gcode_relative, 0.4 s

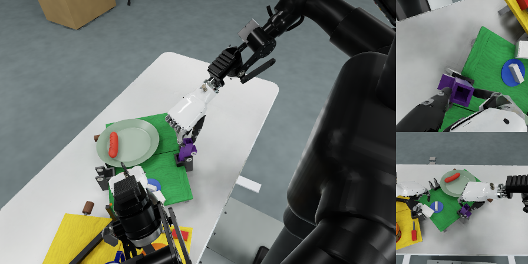R 374 18 94, -13 33 -93, 33 90 27, 26, tips -16 120 199, -18 164 215, -29 117 165, -49 121 160, -70 124 156. L 377 193 91, -14 -36 -92, 91 -42 3, 44, tips 19 98 206, 20 172 209, 30 114 157, 51 119 153, 72 124 149. Camera 112 398 697, 33 -55 -77, -86 -51 0

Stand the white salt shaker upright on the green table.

T1 G91 G1 X0.0 Y0.0 Z0.0 A0.0 B0.0 C0.0 S0.0
T2 G91 G1 X0.4 Y1.5 Z-6.9 A-0.1 B0.0 C0.1 S51.3
